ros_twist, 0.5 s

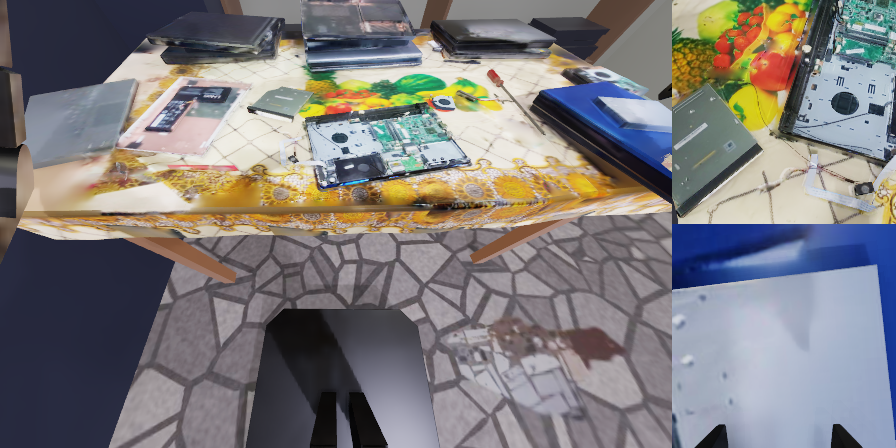R 615 -627 112, 33 -9 -94, -27 -96 0, 43. L 616 219 246, 37 -66 -65, -87 -49 1, 99. Base. Camera 219 27 295, 50 0 -87, 1 -100 0

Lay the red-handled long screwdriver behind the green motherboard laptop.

right_twist: {linear: {x: 0.000, y: 0.000, z: 0.000}, angular: {x: 0.00, y: 0.00, z: 0.00}}
right_gripper: {position: 0.044}
left_twist: {linear: {x: 0.000, y: 0.000, z: 0.000}, angular: {x: 0.00, y: 0.00, z: 0.00}}
left_gripper: {position: 0.099}
cmd_vel: {linear: {x: 0.027, y: -0.006}, angular: {z: 0.046}}
